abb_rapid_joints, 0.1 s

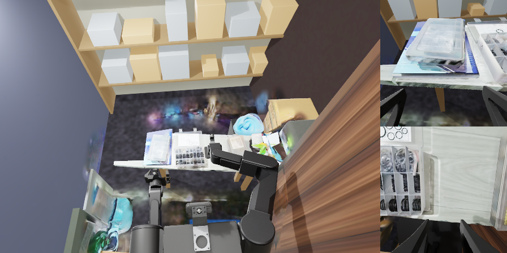R joints -66 26 84 -92 -77 -67 66, 499 -125 111, 24 -1 -97, -2 -100 0, 39. L joints -5 -5 0 104 4 0 -32, 440 216 60, 92 -2 -39, -3 -100 -1, 99. Camera -86 23 1335, 55 -2 -83, -8 -100 -3
T_ROB_R: MoveAbsJ [-65.7,25.6,84.1,-92.4,-76.7,-66.9,66.2], vmax, fine, tool0;
T_ROB_R: g_MoveTo 38.7;
T_ROB_L: MoveAbsJ [-5.1,-4.5,0.1,104.0,3.8,-0.2,-31.8], vmax, fine, tool0;
T_ROB_L: g_MoveTo 99.0;

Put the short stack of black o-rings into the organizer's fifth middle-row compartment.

T_ROB_R: MoveAbsJ [-65.2,26.8,83.8,-93.9,-76.7,-66.8,65.9], vmax, fine, tool0;
T_ROB_R: g_MoveTo 40.3;
